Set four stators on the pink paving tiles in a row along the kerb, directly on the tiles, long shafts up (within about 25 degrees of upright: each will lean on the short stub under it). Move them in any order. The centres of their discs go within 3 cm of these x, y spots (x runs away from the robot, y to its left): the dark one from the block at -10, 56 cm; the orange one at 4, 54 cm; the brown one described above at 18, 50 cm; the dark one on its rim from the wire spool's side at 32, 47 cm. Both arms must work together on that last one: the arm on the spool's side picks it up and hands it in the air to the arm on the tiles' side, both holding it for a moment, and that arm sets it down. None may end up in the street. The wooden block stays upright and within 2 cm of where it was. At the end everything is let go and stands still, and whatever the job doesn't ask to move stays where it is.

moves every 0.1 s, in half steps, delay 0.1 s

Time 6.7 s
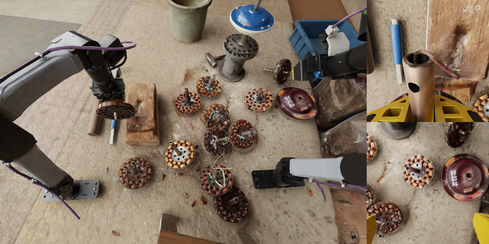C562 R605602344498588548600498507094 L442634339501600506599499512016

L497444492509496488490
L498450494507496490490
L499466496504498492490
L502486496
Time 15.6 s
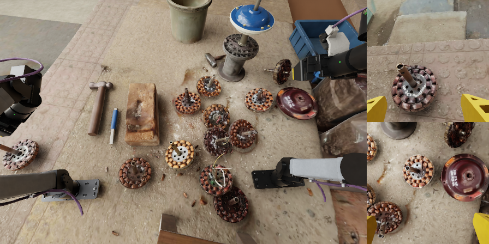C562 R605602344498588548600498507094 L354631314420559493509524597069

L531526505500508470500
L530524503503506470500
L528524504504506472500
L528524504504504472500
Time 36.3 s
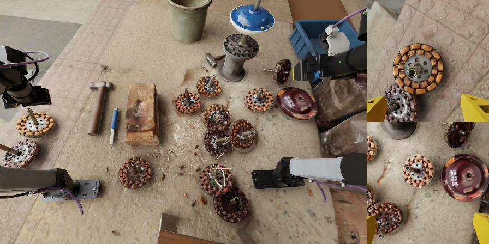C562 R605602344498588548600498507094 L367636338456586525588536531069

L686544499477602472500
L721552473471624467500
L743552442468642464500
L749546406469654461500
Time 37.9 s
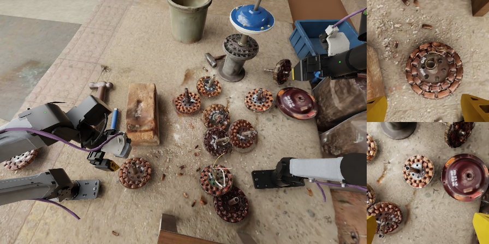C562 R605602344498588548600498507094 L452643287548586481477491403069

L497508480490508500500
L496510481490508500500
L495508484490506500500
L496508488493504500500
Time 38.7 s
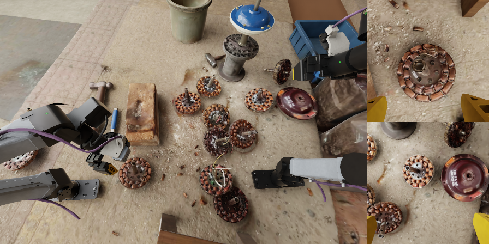C562 R605602344498588548600498507094 L452644284548584476473488404069

hold
hold
hold
hold
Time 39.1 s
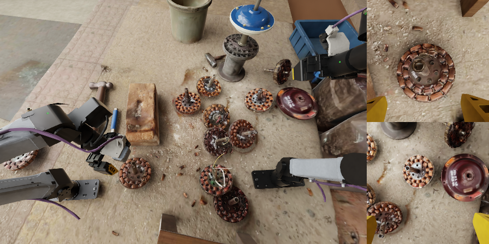C562 R605602344498588548600498507094 L452644283548584475473487405069

L506518498494498492500
L514536495487496482500
L525554494481494471476
L543554501484494462476
L558542504494496465487
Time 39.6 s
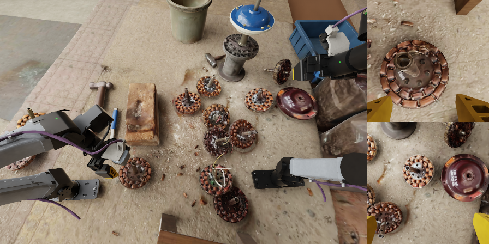C562 R605602344498588548600498507094 L451654279551579466475476406046

L568530507503496470500
L566514511508496477500
L560508510509496481500
L547502513508494484500
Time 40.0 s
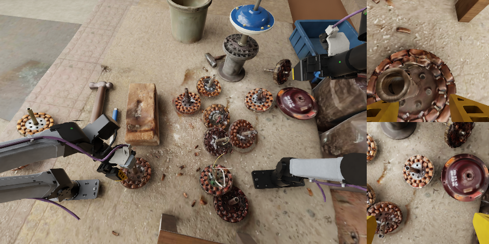C562 R605602344498588548600498507094 L456660278557574464473476407046

L535498514508496487500
L528494514507496490500
L523494515506496491500
L521494512506498491500
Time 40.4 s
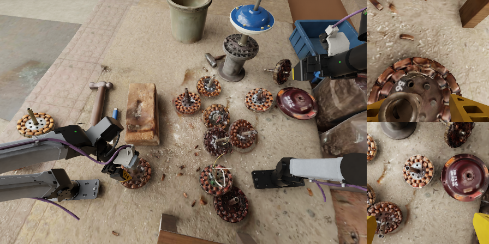C562 R605602344498588548600498507094 L459661278559573466474477406046

L518494511504498492500
L517494510505498494500
L517494510505498494500
L516494508505498494460
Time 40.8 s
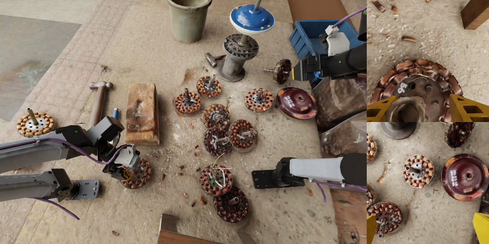C562 R605602344498588548600498507094 L460661278560573466474478406046

L510496507504498495460
L506498505503500498475
L502498499499500498484
L502498499499500498484
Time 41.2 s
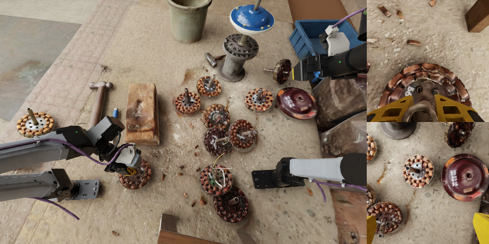C562 R605602344498588548600498507094 L461661279561572469475480405017

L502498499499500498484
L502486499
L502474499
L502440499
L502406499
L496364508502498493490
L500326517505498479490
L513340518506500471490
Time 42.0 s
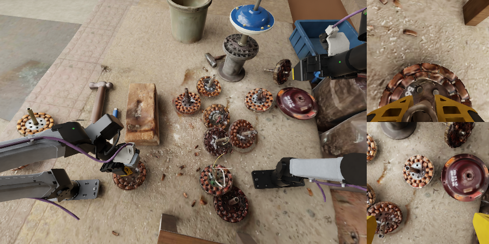C562 R605602344498588548600498507094 L457654279555577468479476405017

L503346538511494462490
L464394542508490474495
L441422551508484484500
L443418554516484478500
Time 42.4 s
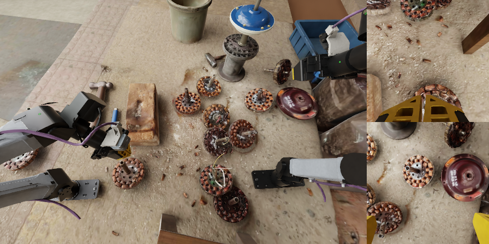C562 R605602344498588548600498507094 L458633290572566480485487402000

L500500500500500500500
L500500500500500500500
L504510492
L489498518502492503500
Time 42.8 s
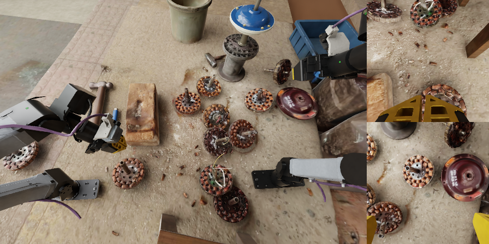C562 R605602344498588548600498507094 L457631292575564482485489402000

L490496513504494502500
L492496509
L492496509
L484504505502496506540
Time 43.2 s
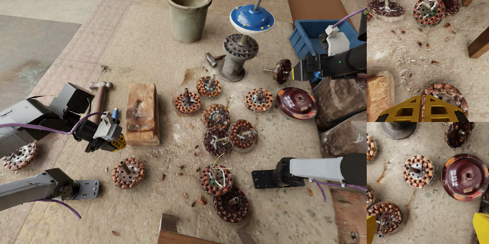C562 R605602344498588548600498507094 L457631292575564482486489402000

L477510499502498509540
L456528488499498518540
L438544476496500525523
L434550472496500528516
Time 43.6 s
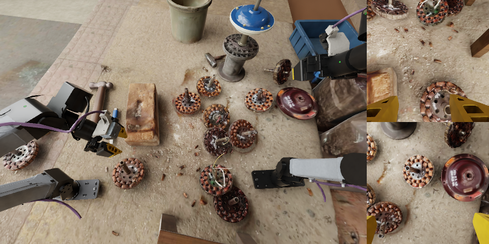C562 R605602344498588548600498507094 L453633293573566484489489401059

L435552466494502529505
L439548465495504526500
L445544469495504524500
L450538470495504524500
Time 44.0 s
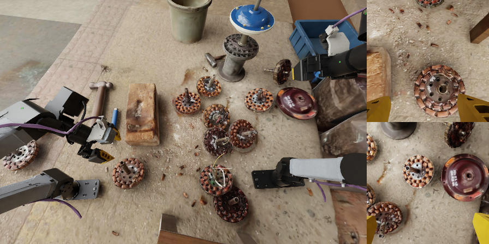C562 R605602344498588548600498507094 L447638291568571483490486401062

L456532470495504521500
L460528473496504518500
L465524476496504515500
L468522477495504516500
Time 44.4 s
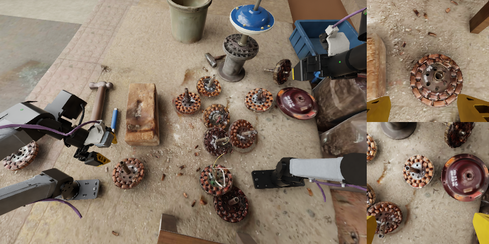C562 R605602344498588548600498507094 L444640290565574483491485402062

L469522475495504516500
L467524475495502516500
L465524473493502518500
L469520475495502516500
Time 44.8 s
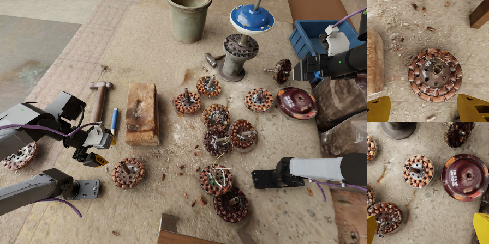C562 R605602344498588548600498507094 L442642289563576482491485402062

L473514477495502514500
L476514478494502512500
L479512478496502511500
L479512478494502512500
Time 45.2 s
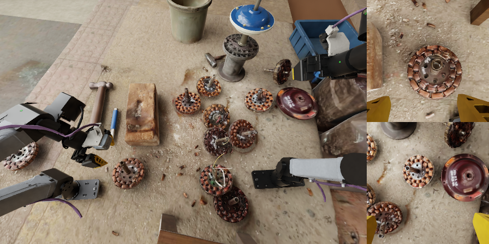C562 R605602344498588548600498507094 L441643289562577482491485402062

L479512478496502511500
L483510480494502509500
L488508487495502506500
L492504493
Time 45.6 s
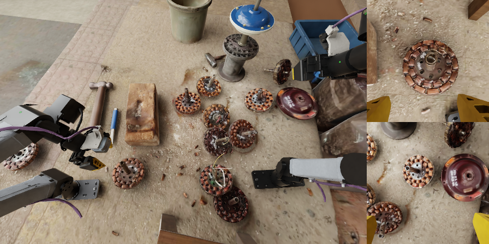C562 R605602344498588548600498507094 L439644287559579480491483402062

hold
hold
hold
hold
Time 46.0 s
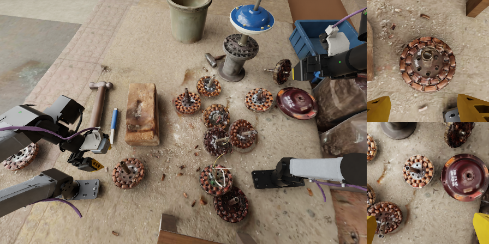C562 R605602344498588548600498507094 L438644286558579480490482402062

hold
L515512497500502500500
L527524490
L545542484502504499483
L562552489506502498483
L554536505509496496490
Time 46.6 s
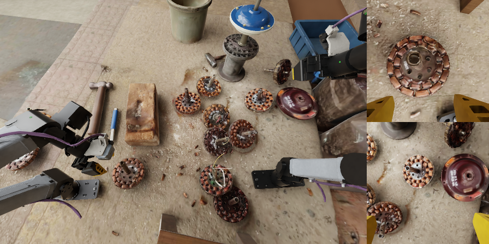C562 R605602344498588548600498507094 L441651280553580472485476404046

L556532516511492492500
L560534520513488490500
L557536517511492492500
L553530518510492490500
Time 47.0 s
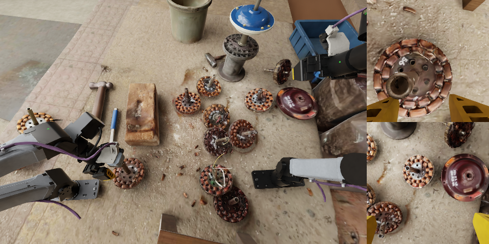C562 R605602344498588548600498507094 L446658277552581472486476404045

L546514526512490489500
L539504523512492489500
L533496521510494490500
L529494519510496490500
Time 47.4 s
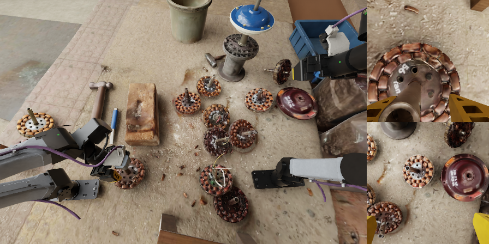C562 R605602344498588548600498507094 L449661278554581475488478403045

L525496517508498491500
L522496513507498492500
L521496515507498492500
L521496512507498492500
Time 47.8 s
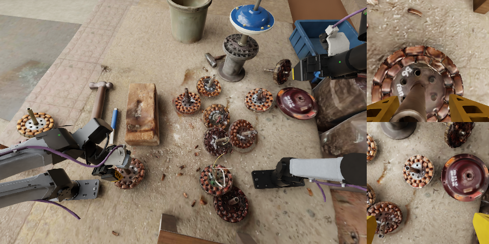C562 R605602344498588548600498507094 L450661279554581476489479403045

L518496511507500492460
L514496509505500494460
L509498508502500496476
L504496499498500497484
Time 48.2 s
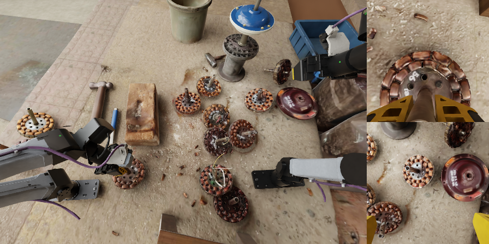C562 R605602344498588548600498507094 L452661280556580479489482402017

L506496498498500497484
L504496499498502497484
L504486499
L506476498
L504442499
L504410499
L504370505501500494490
L512332509501500482490
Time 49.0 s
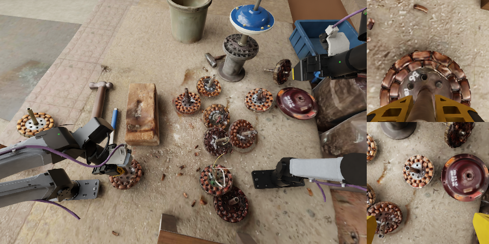C562 R605602344498588548600498507094 L448657280547586479493479402017

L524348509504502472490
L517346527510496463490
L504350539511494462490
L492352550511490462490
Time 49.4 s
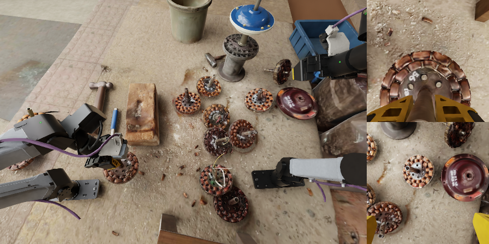C562 R605602344498588548600498507094 L447645286550585485499483402017

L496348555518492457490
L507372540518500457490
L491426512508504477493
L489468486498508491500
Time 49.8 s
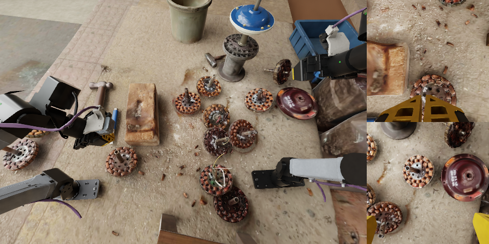C562 R605602344498588548600498507094 L447628298565576499505494400000

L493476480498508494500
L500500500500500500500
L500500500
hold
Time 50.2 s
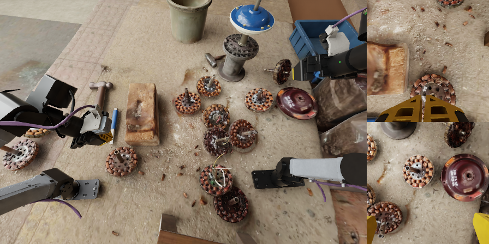C562 R605602344498588548600498507094 L446627298565576498504494400000

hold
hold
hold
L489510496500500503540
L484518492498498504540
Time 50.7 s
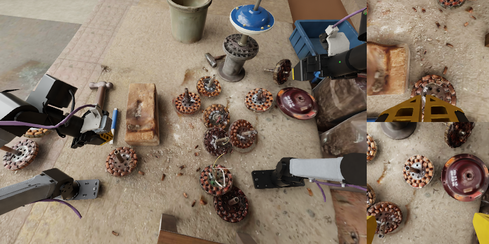C562 R605602344498588548600498507094 L446628297565576498505493400026

L467540485496496508540
L456552480496494511523
L454546482500494510516
L460540483501496512505
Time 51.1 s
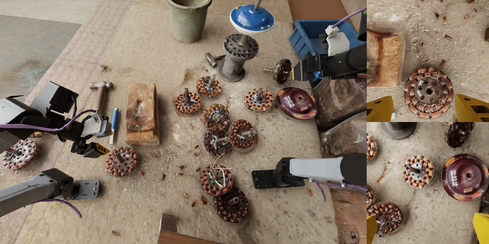C562 R605602344498588548600498507094 L442635295562578497509489401061

L463534483501496512500
L465534483500496510500
L468530484500498510500
L474524485500498507500
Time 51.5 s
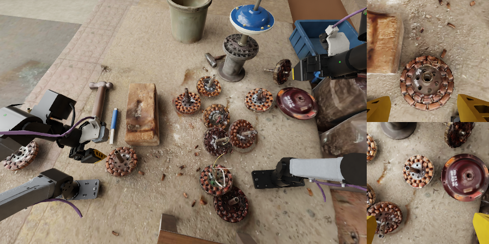C562 R605602344498588548600498507094 L437641293559581498513488402062

L478518487500500507500
L482512489500500507500
L483510490500500507500
L482512489499500506500
